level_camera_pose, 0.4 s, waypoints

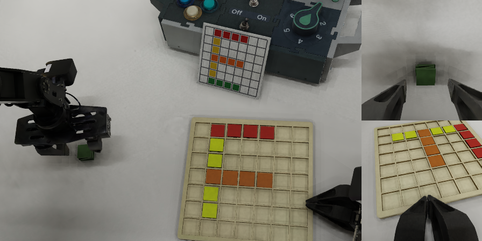R 110 711 183, -79 54 29, 35 1 94, 0. L -278 694 293, 0 100 0, 100 0 4, 51. Camera 729, -13 89 43, 99 14 0
R527678296421554529535501594000 L431674323500600500600500504051

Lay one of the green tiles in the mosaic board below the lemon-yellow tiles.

R528678296422556528535502594000 L430676325500600500600500504052
